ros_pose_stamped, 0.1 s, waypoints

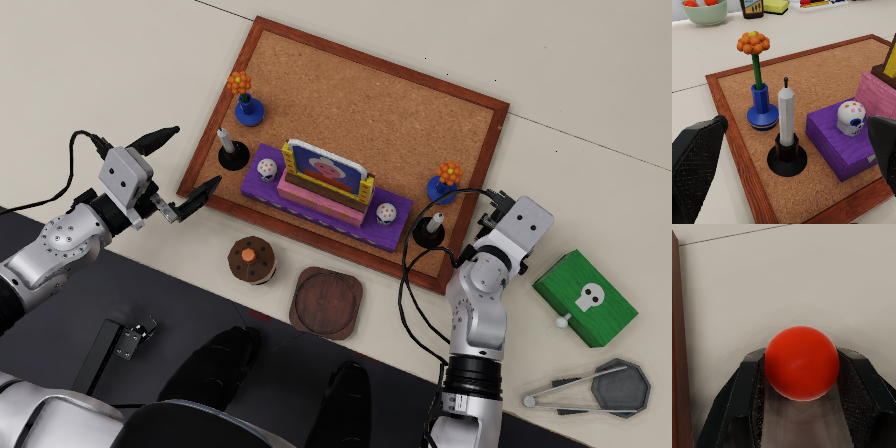R 430 -210 18, 82 -24 -52, -28 -96 0, 36. L 314 214 118, 88 -42 -22, -43 -90 0, 80. Camera 147 -46 849, 21 8 -97, 37 -93 0
right_pose: {position: {x: 0.4296, y: -0.2097, z: 0.0176}, orientation: {x: 0.862, y: -0.123, z: 0.486, w: 0.071}}
right_gripper: {position: 0.0360}
left_pose: {position: {x: 0.3142, y: 0.2143, z: 0.1175}, orientation: {x: 0.763, y: -0.171, z: 0.609, w: 0.137}}
left_gripper: {position: 0.0805}

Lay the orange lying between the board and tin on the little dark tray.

right_pose: {position: {x: 0.4296, y: -0.2097, z: 0.0276}, orientation: {x: 0.860, y: -0.121, z: 0.491, w: 0.065}}
right_gripper: {position: 0.0302}
left_pose: {position: {x: 0.3138, y: 0.2138, z: 0.1174}, orientation: {x: 0.761, y: -0.172, z: 0.610, w: 0.138}}
left_gripper: {position: 0.0817}
